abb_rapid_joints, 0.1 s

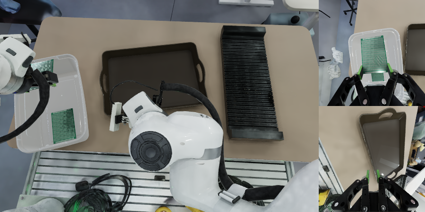R joints 38 -1 18 -135 -41 144 3, 360 22 102, 48 2 -88, 88 -5 48, 24. L joints 1 -36 -7 -159 5 141 -24, 414 393 151, 31 10 -95, 30 -95 0, 80. Camera 154 4 741, 34 1 -94, 6 -100 0
T_ROB_R: MoveAbsJ [38.1,-1.2,17.8,-134.7,-41.4,144.2,3.2], vmax, fine, tool0;
T_ROB_R: g_MoveTo 23.9;
T_ROB_L: MoveAbsJ [1.5,-36.4,-6.9,-158.6,5.0,140.6,-24.2], vmax, fine, tool0;
T_ROB_L: g_MoveTo 79.7;

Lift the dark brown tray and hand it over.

T_ROB_R: MoveAbsJ [37.2,-1.9,17.1,-138.4,-49.0,150.3,2.0], vmax, fine, tool0;
T_ROB_R: g_MoveTo 23.7;
T_ROB_L: g_MoveTo 39.3;
